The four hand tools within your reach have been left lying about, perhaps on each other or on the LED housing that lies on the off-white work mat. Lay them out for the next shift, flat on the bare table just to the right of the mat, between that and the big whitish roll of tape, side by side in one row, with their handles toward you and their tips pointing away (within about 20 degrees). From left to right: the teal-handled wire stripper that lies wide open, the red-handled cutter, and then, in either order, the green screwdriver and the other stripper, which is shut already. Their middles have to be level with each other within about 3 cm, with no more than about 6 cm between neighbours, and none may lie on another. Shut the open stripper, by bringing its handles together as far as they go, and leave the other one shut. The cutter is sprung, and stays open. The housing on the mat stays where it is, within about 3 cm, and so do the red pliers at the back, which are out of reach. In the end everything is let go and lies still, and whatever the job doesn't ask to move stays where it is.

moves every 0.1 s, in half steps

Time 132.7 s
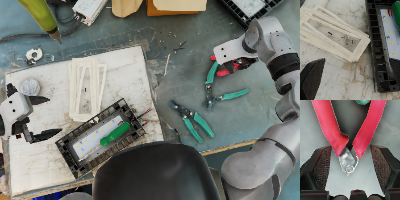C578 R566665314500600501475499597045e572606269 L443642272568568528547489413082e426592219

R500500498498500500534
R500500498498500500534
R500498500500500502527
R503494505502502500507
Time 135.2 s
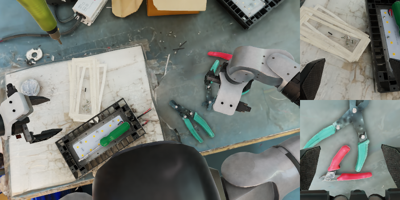C578 R549653290500600499404500527073e580594260 L443642272568568528547489413082e426592219

R472504459500452500500
R474504460500452500500
R474504460498452500500
R474504458498452500500
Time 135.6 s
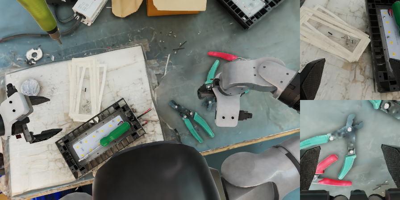C578 R545653283500600500400500500073e580595260 L443642272568568528547489413082e426592219

R472504457498452502500
R472504457498450502500
R472504457498450502500
R472504457498452500500
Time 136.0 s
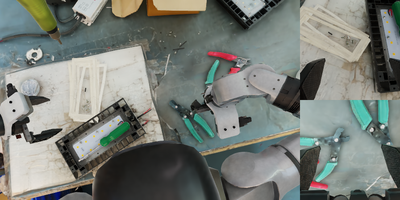C578 R540653277499600500404499472073e579596261 L443642272568568528547489413082e426592219

R482504469498468500500
R486506470496472499500
R488506470496472499500
R485506467496470499500
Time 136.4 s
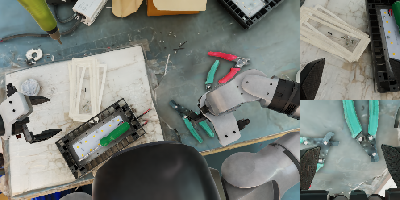C578 R537653273499600500410499456073e578597263 L443642272568568528547489413082e426592219

R489504476496478499500
R491504478496482499500
R493504479496484499500
R491506476496482499500e492496511
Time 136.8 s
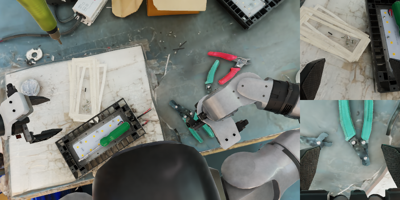C578 R535653271499600501416500446073e577598264 L443642272568568528547489413082e426592219

R491506478496482499500e492496511
R493508477496484499500
R496508475494486499500
R495506479494488499500
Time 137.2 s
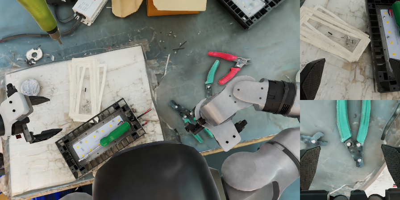C578 R534653269499600501420500440073e576598266 L443642272568568528547489413082e426592219

R496506483494492499500
R498504486496496499500
R500504488
R500504488
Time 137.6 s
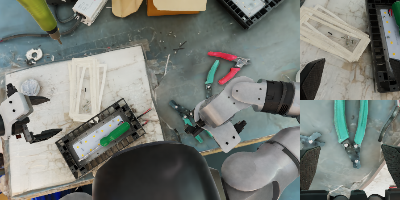C578 R534653269499600501422500438073e576598266 L443642272568568528547489413082e426592219

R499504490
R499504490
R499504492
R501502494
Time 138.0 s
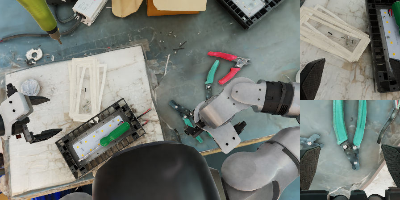C578 R534653268499600500422499438073e576598266 L443642272568568528547489413082e426592219

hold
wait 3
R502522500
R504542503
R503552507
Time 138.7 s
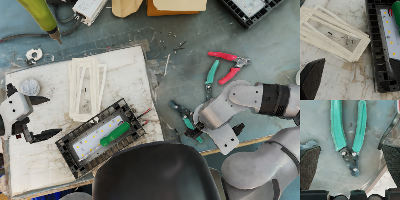C578 R534658267499600498422498438073e576601266 L443642272568568528547489413082e426592219

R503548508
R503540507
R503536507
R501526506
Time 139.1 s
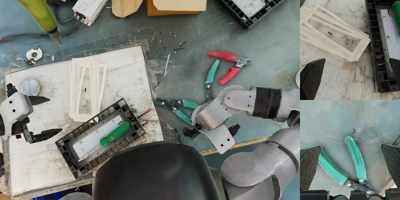C578 R534665267499600499421499438073e575606265 L443642272568568528547489413082e426592219

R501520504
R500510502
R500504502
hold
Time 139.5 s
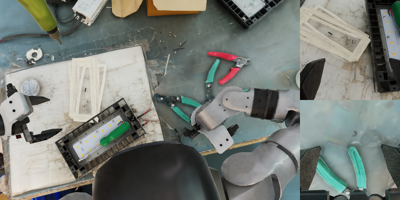C578 R534667267500600499422499438073e575607265 L443642272568568528547489413082e426592219

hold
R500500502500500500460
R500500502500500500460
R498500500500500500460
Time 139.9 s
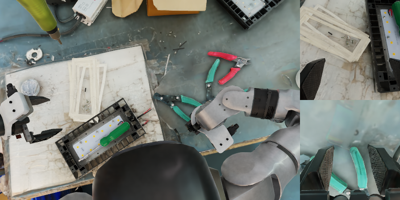C578 R535667268500600500422500438033e575607265 L443642272568568528547489413082e426592219

R498502500500500500461
R498502498498500500473
R498502498498500500491
R498502498498500500492
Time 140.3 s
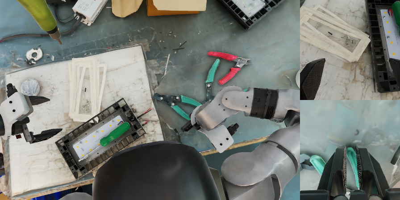C578 R535667268501600500422501437009e575607265 L443642272568568528547489413082e426592219

R498502498498502502492
R498494498
R498484498
R498468498
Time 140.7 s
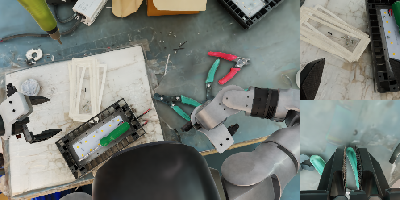C578 R535666268500600499422499438009e575606266 L443642272568568528547489413082e426592219

R500454500
R498440500
R500434500
R498454498
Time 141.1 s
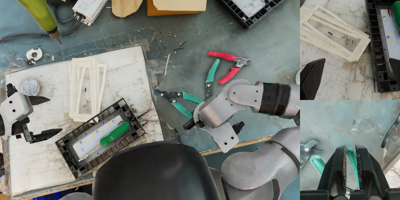C578 R534656268499600499421499438009e576600266 L443642272568568528547489413082e426592219

R501478496
R501494496
R502496502
R502496502
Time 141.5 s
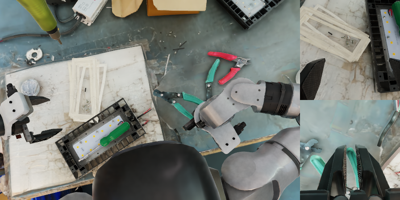C578 R534655267499600498422498438009e576599266 L443642272568568528547489413082e426592219

R502496502
R502498502
hold
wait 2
R496502501500506498492
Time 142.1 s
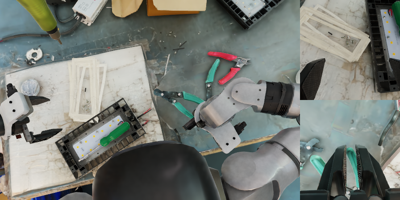C578 R534655268500600499421499438009e576599266 L443642272568568528547489413082e426592219

R492504501500514498492
R484506498500526500492
R480508497500534500492
R478510497498536502492
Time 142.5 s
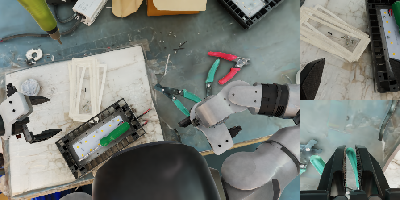C578 R532656268500600500413500451009e575601267 L443642272568568528547489413082e426592219

R478512497498536502492
R482516497498534500492
R482518499500530500492e488510512
R488526502502524498492e488508510
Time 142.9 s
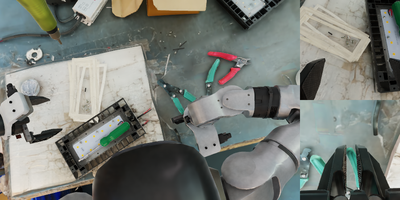C578 R529658268500600499405499469009e574604268 L443642272568568528547489413082e426592219

R492530503502516498492
R492528497500510500492
R496524501502506500492
R497522504
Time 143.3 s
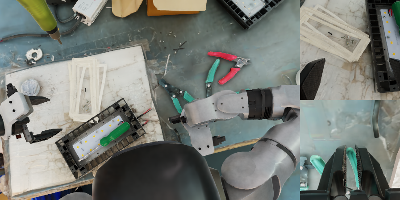C578 R528662267500600498403500475009e572606269 L443642272568568528547489413082e426592219

R497520504
R498518502
R498514502e495498505
R498514502e495496507
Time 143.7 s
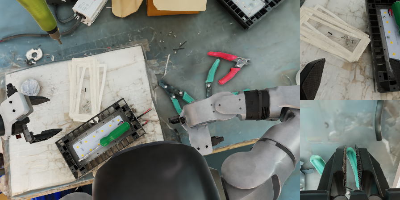C578 R528665268500600499403500475009e572607269 L443642272568568528547489413082e426592219

R498514502
R502514500
R498508502
R498506500
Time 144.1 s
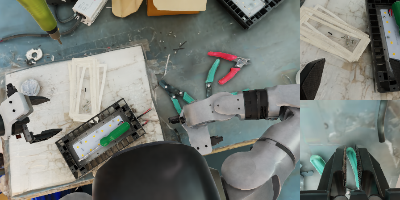C578 R528666268501600499403500476009e572607269 L443642272568568528547489413082e426592219

R496504499
R498502500
hold
hold
hold
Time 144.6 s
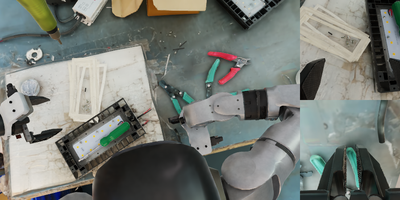C578 R528666268500600499403500475009e572607269 L443642272568568528547489413082e426592219

hold
hold
hold
R498500500500500500518
R498500500500500500518
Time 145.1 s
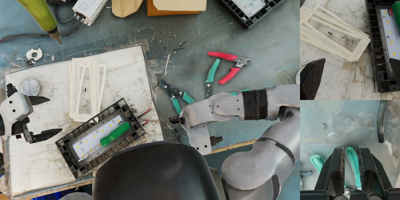C578 R528667268500600499403500475019e572607269 L443642272568568528547489413082e426592219

R500500500500500500513
hold
hold
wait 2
R500472502
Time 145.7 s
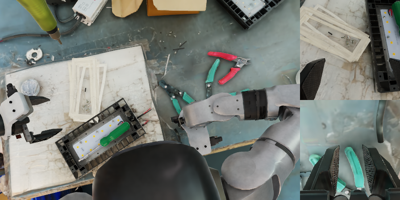C578 R528666268500600500403500475026e571606269 L443642272568568528547489413082e426592219

R500444502500498500500
R496432516498486502500
R494436529496472501500
R494462540494466499540
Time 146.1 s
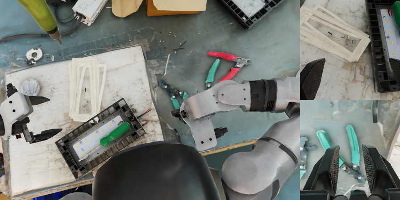C578 R527656273500600501406500465033e571600271 L443642272568568528547489413082e426592219

R496482538494470499540
R497494532496476499532
R497496520498484502513
R495496518498488502500
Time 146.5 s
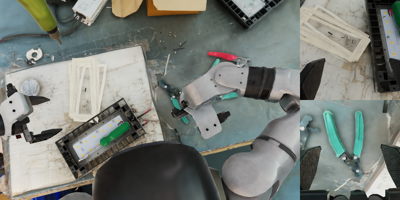C578 R527655277501600500412501452072e569598273 L443642272568568528547489413082e426592219

R493498517500488502500e488486510
R493496519500488502500e486484510
R498500516500490500500
R500502514498490500500
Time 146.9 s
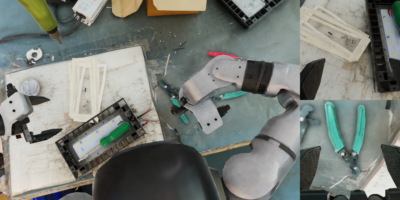C578 R526654279501600499416500445072e567597274 L443642272568568528547489413082e426592219

R497500518500490502500
R495498518500490502500
R496498516500494500500
R494496511
